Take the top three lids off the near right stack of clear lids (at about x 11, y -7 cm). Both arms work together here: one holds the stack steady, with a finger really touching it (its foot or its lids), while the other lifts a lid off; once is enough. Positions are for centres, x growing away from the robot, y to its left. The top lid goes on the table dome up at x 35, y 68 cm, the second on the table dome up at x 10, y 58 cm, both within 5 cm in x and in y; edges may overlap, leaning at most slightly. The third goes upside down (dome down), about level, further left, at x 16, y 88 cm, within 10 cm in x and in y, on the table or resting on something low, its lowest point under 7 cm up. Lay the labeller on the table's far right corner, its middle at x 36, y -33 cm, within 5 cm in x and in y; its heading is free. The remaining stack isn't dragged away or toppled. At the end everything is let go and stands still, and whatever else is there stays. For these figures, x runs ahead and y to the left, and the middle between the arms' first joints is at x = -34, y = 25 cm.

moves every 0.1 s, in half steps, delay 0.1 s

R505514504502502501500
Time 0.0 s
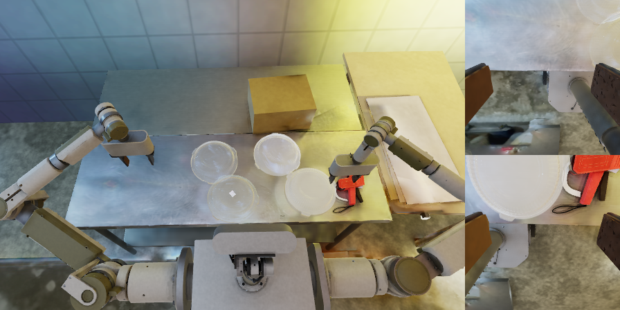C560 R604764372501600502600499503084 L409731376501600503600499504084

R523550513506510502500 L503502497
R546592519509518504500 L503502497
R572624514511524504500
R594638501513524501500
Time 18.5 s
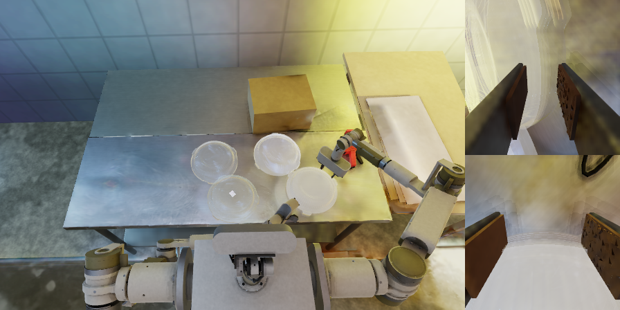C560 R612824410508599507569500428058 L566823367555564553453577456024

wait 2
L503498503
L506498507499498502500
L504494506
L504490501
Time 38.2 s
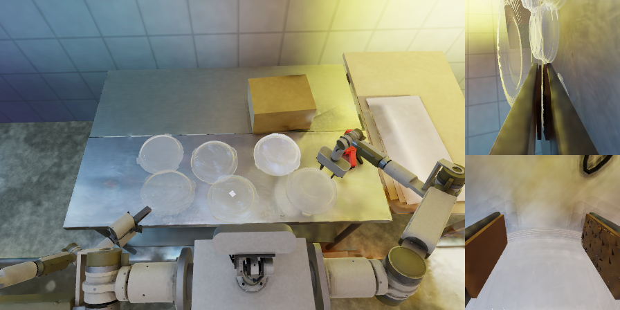C560 R611825410507599507569500428058 L403796355558526577484597479001

L500530500
L500530500
L503528499
L503516499
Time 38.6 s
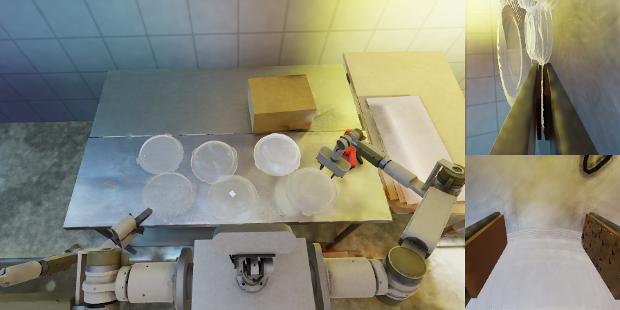C560 R611825410507599507569500428058 L403802355558526577484597479001

L502518501
L500526500
L500530500
L500528500
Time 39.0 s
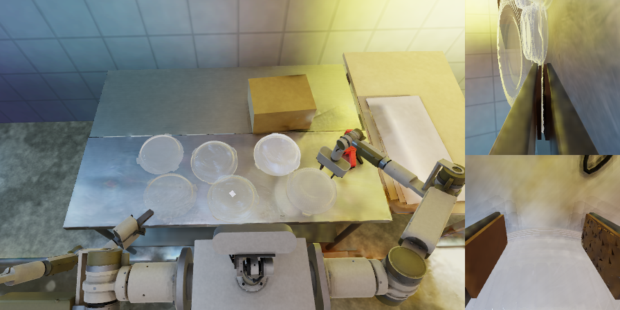C560 R611825410507599507569500428058 L403807355558526577484597479001

L500528500
L500518500
L503516499
L500520500
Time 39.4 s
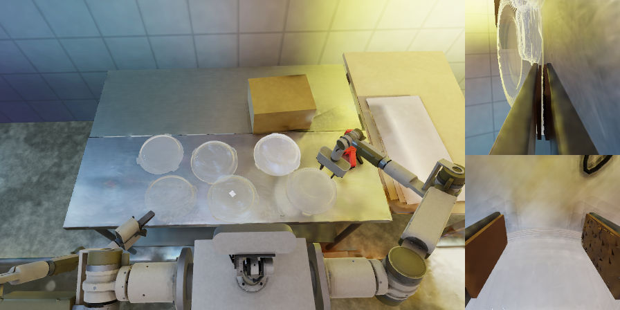C560 R611825410507599507569500428058 L403811355558526577484597479001

L501526498491500507524
L499530497481500516524
L498516499487500512510
L497514501487500512500
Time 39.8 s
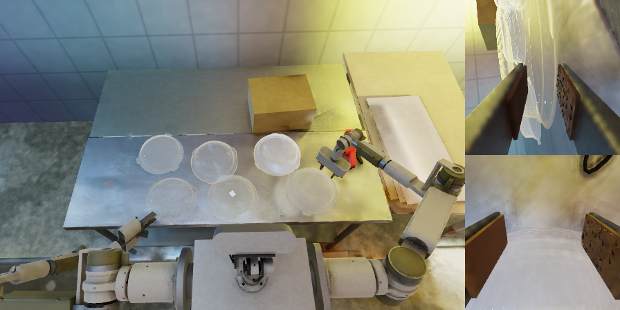C560 R611825410507599507569500428058 L403817355556536574478593471024

L498524499478500517500
L499516502484500513500
L494504493494500504500
L487504484
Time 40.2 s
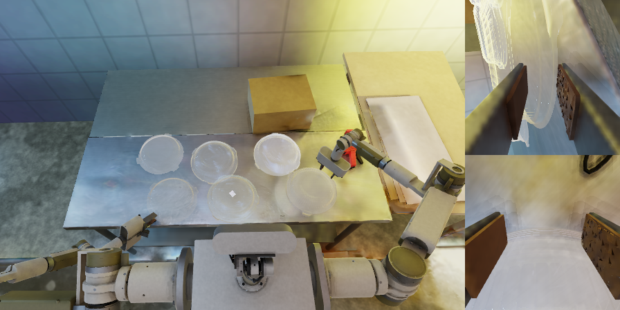C560 R611825410507599507569500428058 L402821354552549569470587461024

L482492480
L484482476
L481452477503500497500
L482424480506500496500
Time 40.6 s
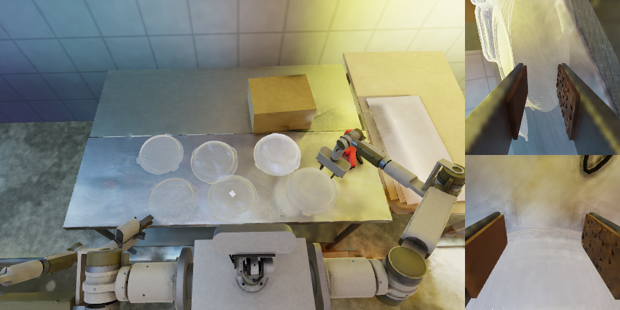C560 R611825410507599507569500428058 L399816350553548570471588461024

L507410505514500493500
L530402532520502487500
L548408547519502484500
L555418556519502484500
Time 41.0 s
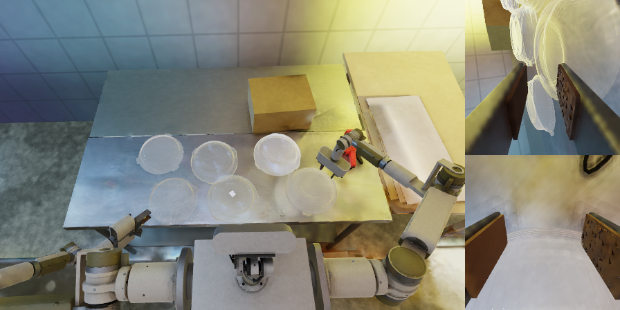C560 R611825410507599507569500428058 L403797354557536574478593472024

L565426565521502485500
L569432569521502485500
L572434568522502483500
L570434567522502483500
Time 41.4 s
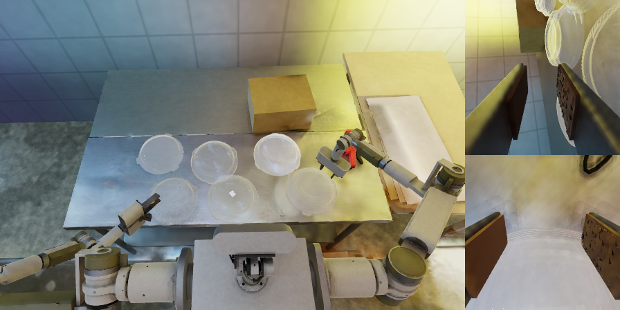C560 R611825410507599507569500428058 L418782368561516577489599488024

L570436567520502482500
L572434568520504482500
L572434568513502490500
L572436568
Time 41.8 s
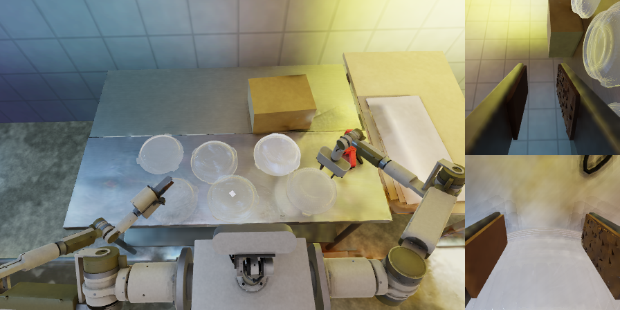C560 R611825410507599507569500428058 L432769382563500578499600500024

L573432566
L573430566
L543458539
L513486510
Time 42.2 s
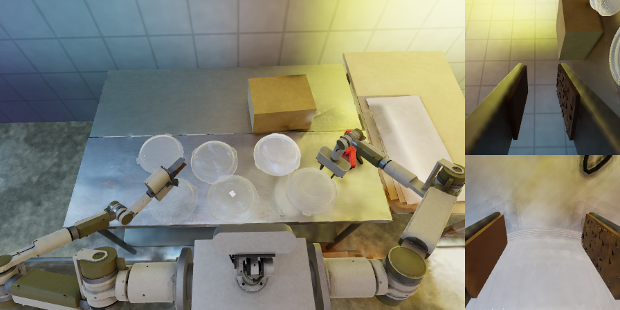C560 R611825410507599507569500428058 L445756394563499578501600501024

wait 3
L502498501
L511496504501500498500
L523496512501498496500
L535494514503498493500
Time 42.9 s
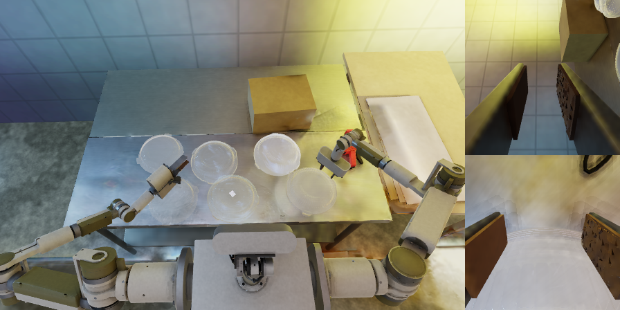C560 R611825410507599507569500428058 L447756396562498578501600502024

L545494518504496491500
L554498522503494493500
L561502524501494492500
L567506527499492491500
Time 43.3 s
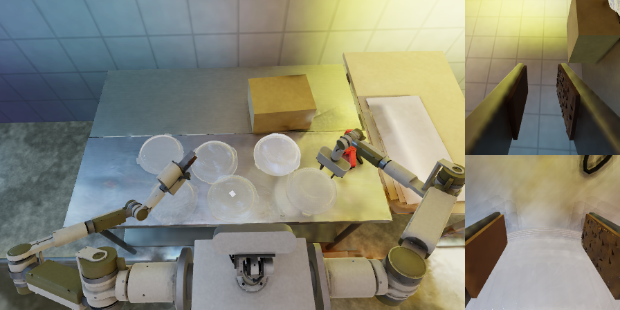C560 R611825410507599507569500428058 L455755400559493580506600504024

L573512527497490492500
L581520524493488495500
L585530519491488496500
L592540511486490499500
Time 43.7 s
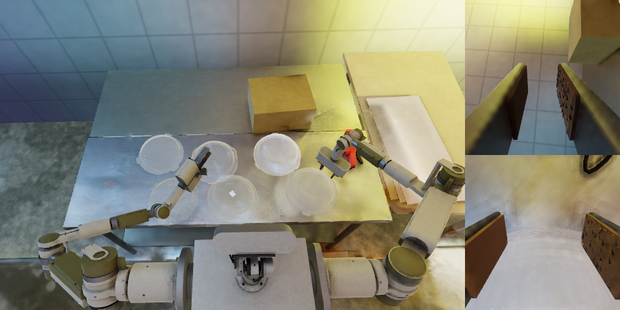C560 R611825410507599507569500428058 L472759406550494586509600502024

L599548505481490503500
L605554495480492507500
L611560482478496511500
L615562471476500512500
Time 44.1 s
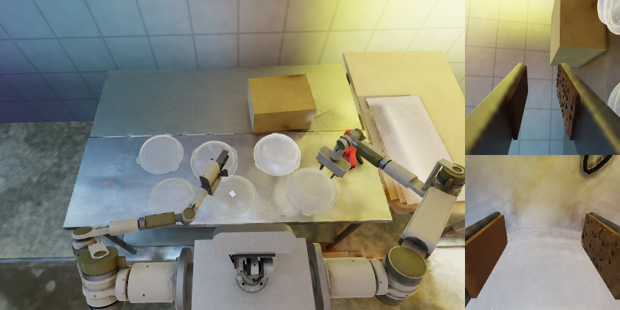C560 R611825410507599507569500428058 L492771406544509589503599489024

L618560459475504514500
L615556449474506516500
L610550441476510516500
L606542435479512515500
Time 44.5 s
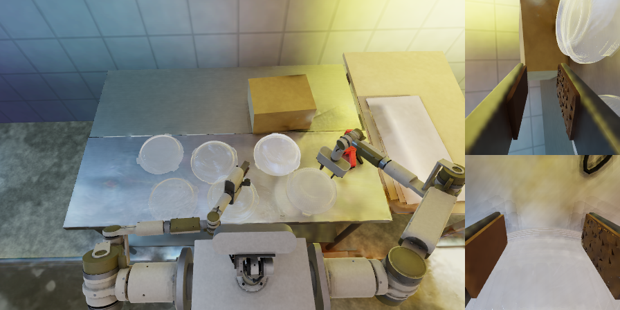C560 R611825410507599507569500428058 L512782398544528585491596473024

L593536434481512514500
L581528438482514512500
L566520449486512509500
L548510461491510507500
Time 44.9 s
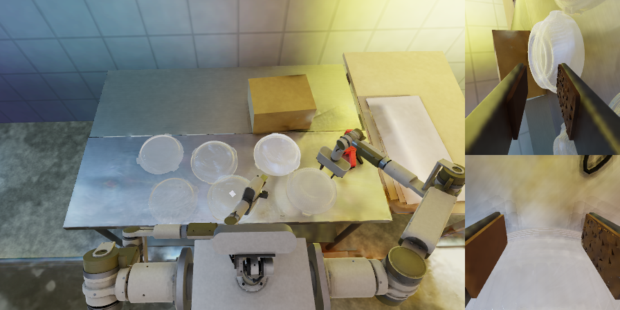C560 R611825410507599507569500428058 L531790385548545575477589461024

L529506475496506505500
L511502489
hold
hold
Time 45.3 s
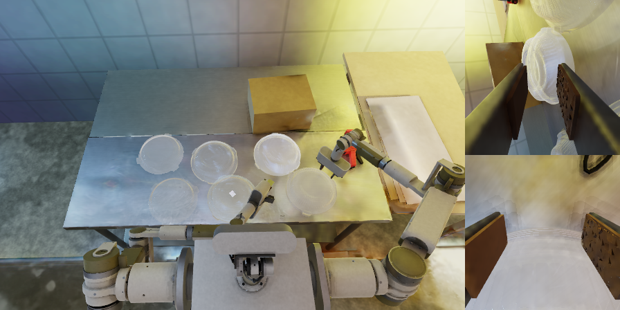C560 R611825410507599507569500428058 L535791382549548573474588460024

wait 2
L516520491497504501500
L553566465490512509500
L591610433485522516500
L612622409483526517500
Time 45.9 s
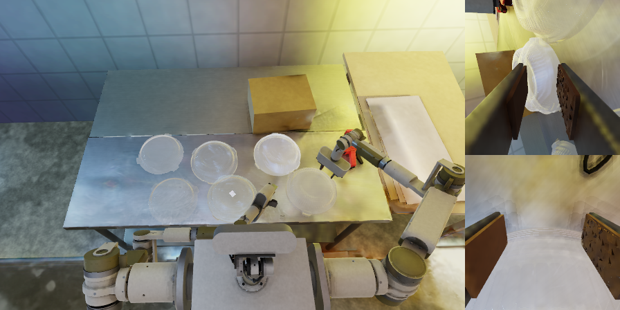C560 R611825410507599507569500428058 L545804375552555566465583458024

L602608407481524514500
L571568431486516507500
L529526471495506502500
L507502492
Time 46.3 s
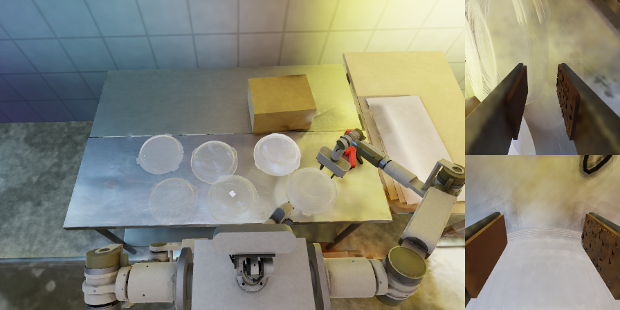C560 R611825410507599507569500428058 L560820361555564553454577455024

hold
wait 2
L506502507
L511506511
L510510513
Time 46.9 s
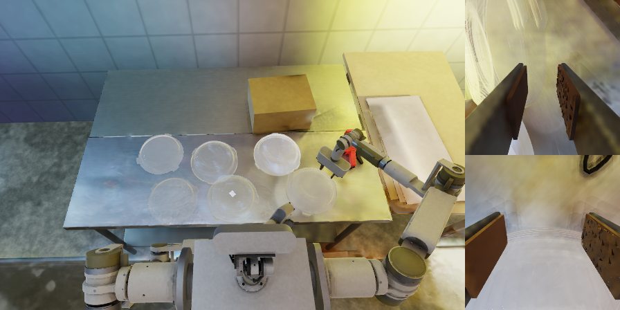C560 R611825410507599507569500428058 L560821362555564554454576455024

L513506512
L511504511
L507502505
L507502505
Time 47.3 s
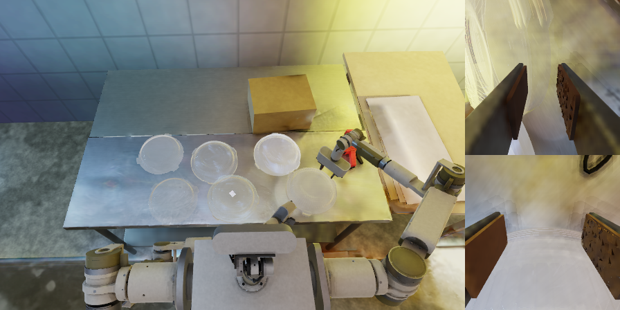C560 R611825410507599507569500428058 L562822364555564554453577456024

L508502507
L508502507
L506504507
L505502504
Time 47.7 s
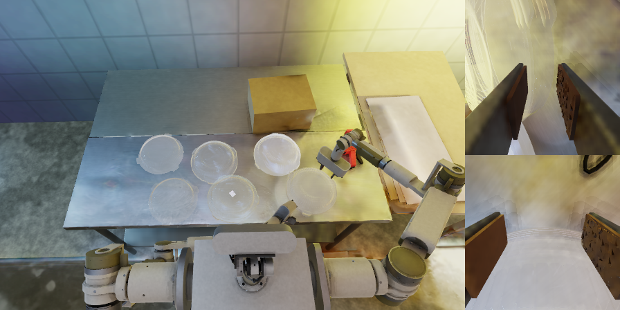C560 R611825410507599507569500428058 L564823365555564554453577456024

L505500504
L507498505
L507498505
L505500504
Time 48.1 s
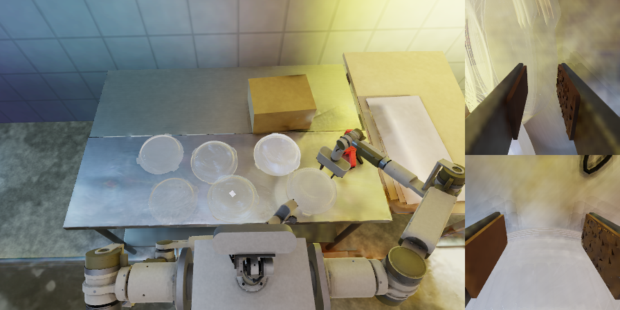C560 R611825410507599507569500428058 L565823366555564554453577456024

L505500504
L503498503
L504498501
L503500503
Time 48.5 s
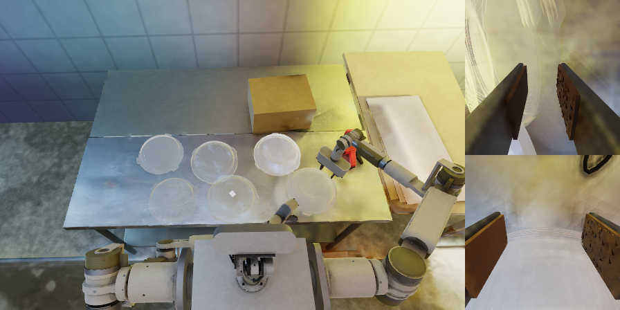C560 R611825410507599507569500428058 L566823367555564554453577456024

L503500503
L503500503
L505498504
L505498504
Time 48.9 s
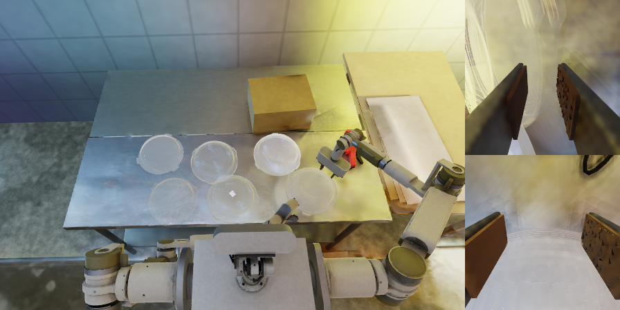C560 R612825410507599507569500428058 L566823367555565553453576455024

L505498504
L503498503
L504498501
L506498502
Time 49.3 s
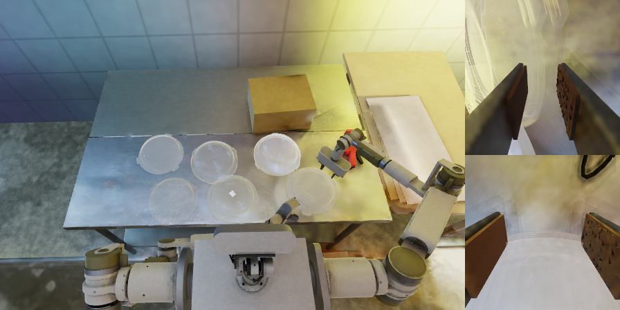C560 R612825410508599508569500428058 L567823368554565553453576455024

L504500501
L502498501
L501498503
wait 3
R496500500 L501494498
R494502500500502500500 L501488498501502498500
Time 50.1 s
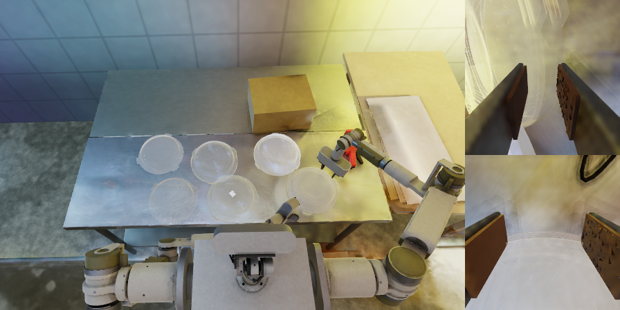C560 R613824411508599508569500428058 L567823368554565553453576455024

R494502498 L502484501503502497500
L503480503503500497500
L505478504511500489500
L507476505516500481500
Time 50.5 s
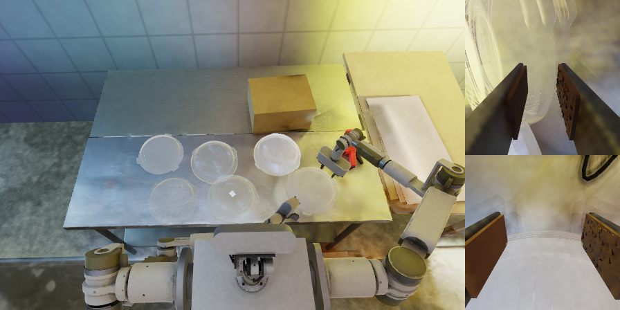C560 R613825411509599508569500428058 L568819369558560556457580459024

L503482503520500478500
L502486505522500478500
L503490503524500477500
L503492503524500477500
